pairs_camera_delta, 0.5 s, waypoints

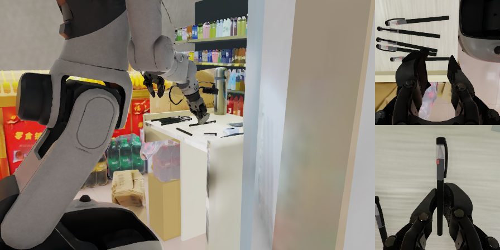R 67 -15 1255, 35 82 44, 60 16 -78, 8. L -133 -133 1301, 29 92 -26, -85 12 -52, 23. Camera 265, 0 -98 -21

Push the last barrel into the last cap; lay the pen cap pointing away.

R: position x=+1 y=-16 z=-6 rotation rx=-0.3 ry=+0.0 rz=+0.2 grip=+12 | L: position x=+1 y=+0 z=-2 grip=+1
